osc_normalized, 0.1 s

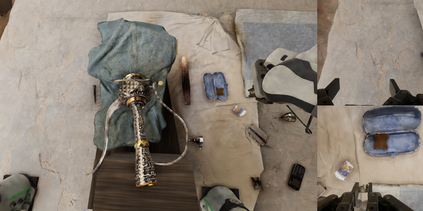R 486 -581 126, 2 -1 -100, 100 7 2, 20. L 345 528 381, 46 -1 -89, 0 -100 1, 88. Camera 297 -196 685, 20 3 -98, 5 -100 -2

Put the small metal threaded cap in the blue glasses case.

[0.053, 0.055, -0.029, 0.000, 0.000, 0.011, 1.00, 0.000, 0.000, 0.000, 0.000, 0.000, 0.000, -1.00]
